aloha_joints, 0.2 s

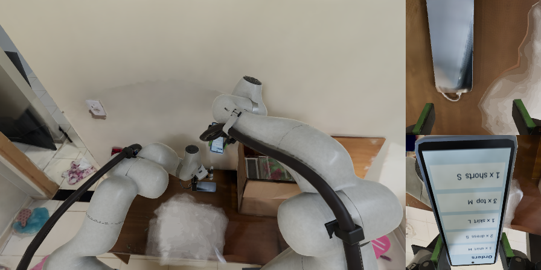R joints 29 -9 -15 -121 19 114 8, 490 -116 544, -3 34 -94, -1 -94 -34, 63. L joints -26 53 -2 -101 4 153 64, 558 8 93, -1 1 -100, -100 4 1, 90. Camera -121 -64 1273, 68 1 -73, -2 -100 -3
[-0.461, 0.921, -0.029, -1.754, 0.062, 2.668, 1.110, 0.99, 0.500, -0.150, -0.265, -2.112, 0.334, 1.995, 0.142, 0.70]

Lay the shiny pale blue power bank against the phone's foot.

[-0.415, 0.780, -0.034, -1.980, 0.056, 2.756, 1.118, 1.00, 0.513, -0.074, -0.226, -2.142, 0.273, 2.111, 0.215, 0.26]
